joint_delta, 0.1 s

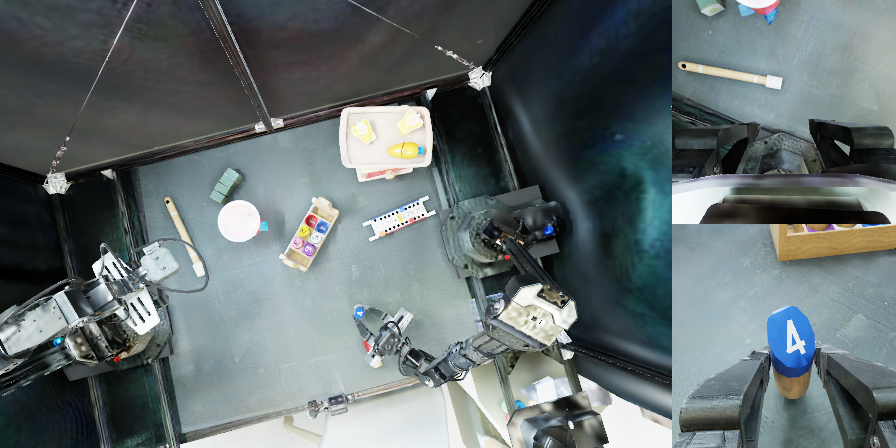R joints 47 23 30 -67 75 143, -104 -109 65, 71 55 -44, 61 -79 1, 25. L joints 19 -32 27 1 89 -5, 74 279 253, 4 -9 -100, -92 -39 0, 45. Camera 41 -83 1002, 9 -3 -100, -25 -97 0

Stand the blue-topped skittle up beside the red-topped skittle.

R504516490492517520476 L500500500500500500501
